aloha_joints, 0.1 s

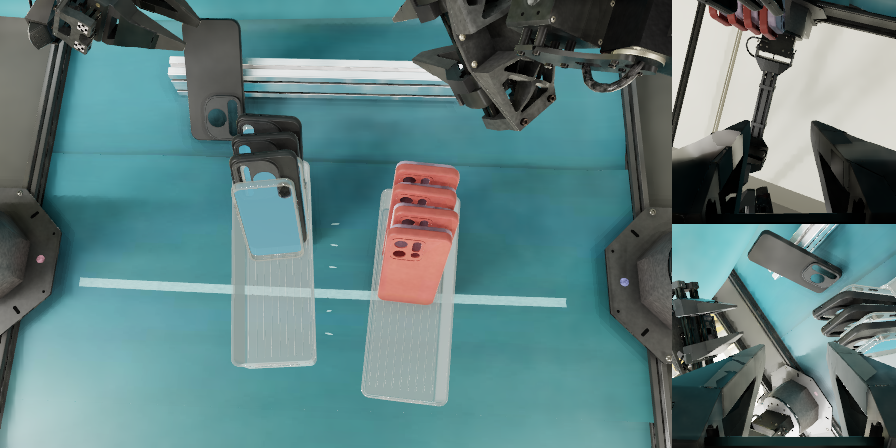R joints -8 -12 -2 -24 70 130, 130 -83 365, 46 48 -75, -56 -50 -66, 34. L joints 67 -4 28 -68 80 -85, 215 165 239, -35 -84 -41, 93 -26 -27, 33. Camera -158 -31 790, 28 3 -96, 4 -100 -2
[1.171, -0.064, 0.485, -1.190, 1.391, -1.488, 0.48, -0.137, -0.213, -0.035, -0.411, 1.223, 2.267, 0.49]

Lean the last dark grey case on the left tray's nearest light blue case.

[1.244, -0.042, 0.554, -1.268, 1.416, -1.567, 0.50, -0.130, -0.209, -0.055, -0.430, 1.216, 2.261, 0.49]
